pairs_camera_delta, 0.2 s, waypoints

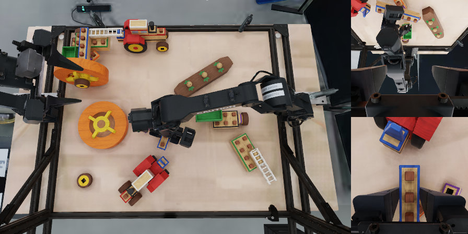R -36 74 743, -9 42 90, -94 -33 6, 31. L -223 -73 467, 77 10 63, -3 -98 19, 71. Camera 805, 0 -20 -98

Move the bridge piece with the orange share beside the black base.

R: position x=+35 y=+1 z=-97 rotation rx=+2.7 ry=-4.1 rz=-16.4 grip=-31 | L: position x=+0 y=+1 z=+1 rotation rx=-0.1 ry=-0.1 rz=+0.1 grip=+2
